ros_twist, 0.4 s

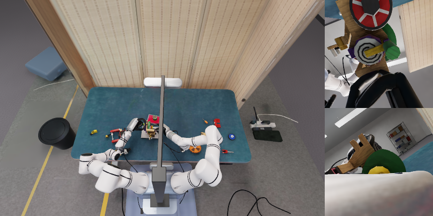R 410 58 144, 24 94 24, 82 -6 -57, 49, tips -27 89 129, -43 128 148, -35 73 84, -48 74 69, -61 80 56. L 414 100 193, -5 -99 9, 95 -2 31, 0, tips 22 96 104, 51 104 132, 44 73 82, 57 75 69, 70 80 55. Camera -156 -2 1303, 54 -1 -84, -1 -100 1

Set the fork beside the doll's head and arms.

right_twist: {linear: {x: -0.018, y: -0.107, z: -0.014}, angular: {x: -0.13, y: -0.02, z: 0.04}}
right_gripper: {position: 0.041}
right_thumb: {thumb_x: 0.000, thumb_y: 0.000, thumb_z: 0.000}
right_index: {index_x: 0.000, index_y: 0.000, index_z: 0.000}
right_middle: {middle_x: 0.000, middle_y: 0.000, middle_z: 0.000}
right_ring: {ring_x: 0.000, ring_y: 0.000, ring_z: 0.000}
right_little: {little_x: 0.000, little_y: 0.000, little_z: 0.000}
left_twist: {linear: {x: 0.000, y: 0.000, z: 0.000}, angular: {x: 0.00, y: 0.00, z: 0.00}}
left_gripper: {position: 0.000}
left_thumb: {thumb_x: 0.000, thumb_y: 0.000, thumb_z: 0.000}
left_index: {index_x: 0.000, index_y: 0.000, index_z: 0.000}
left_middle: {middle_x: 0.000, middle_y: 0.000, middle_z: 0.000}
left_ring: {ring_x: 0.000, ring_y: 0.000, ring_z: 0.000}
left_little: {little_x: 0.000, little_y: 0.000, little_z: 0.000}
